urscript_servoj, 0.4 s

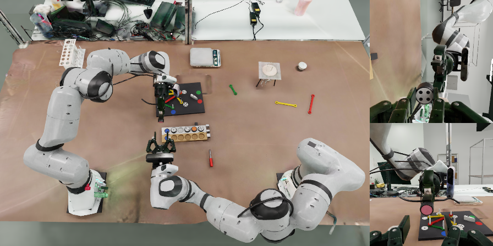R joints 139 77 -62 -91 -32 122 123, 208 147 170, 100 3 1, 3 -100 0, 56. L joints -20 52 -17 -81 -27 65 55, 298 152 169, -98 -1 -20, -20 -2 98, 29. Camera -300 28 1286, 45 0 -89, 0 -100 0
servoj([2.4241, 1.3505, -1.0826, -1.5883, -0.5543, 2.1287, 2.1412]) # right
rq_move(92) # right
servoj([-0.3414, 0.9030, -0.2919, -1.4158, -0.4738, 1.1364, 0.9615]) # left
rq_move(171) # left

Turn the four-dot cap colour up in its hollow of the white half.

rq_move(93) # right
servoj([-0.3123, 1.0276, -0.3234, -1.3533, -0.5461, 1.0315, 0.9300]) # left
rq_move(255) # left
